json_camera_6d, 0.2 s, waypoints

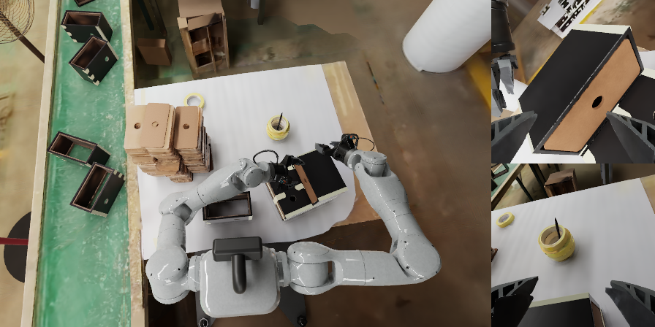R 334 -79 1124, -38 -39 84, 92 -12 37, 76. L 218 39 1091, 82 4 56, -27 90 34, 76. Camera 1278, 0 -32 -95
{"right": {"position": [0.334, -0.079, 1.124], "rotation": [0.049, -0.912, -0.407, 0.922, -0.115, 0.370], "gripper": 0.076}, "left": {"position": [0.218, 0.039, 1.091], "rotation": [0.496, 0.431, -0.754, -0.273, 0.901, 0.336], "gripper": 0.076}}

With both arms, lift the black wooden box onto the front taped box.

{"right": {"position": [0.361, -0.031, 1.113], "rotation": [-0.008, -0.922, -0.388, 0.870, -0.197, 0.452], "gripper": 0.076}, "left": {"position": [0.233, 0.038, 1.091], "rotation": [0.489, 0.488, -0.723, -0.317, 0.872, 0.374], "gripper": 0.077}}
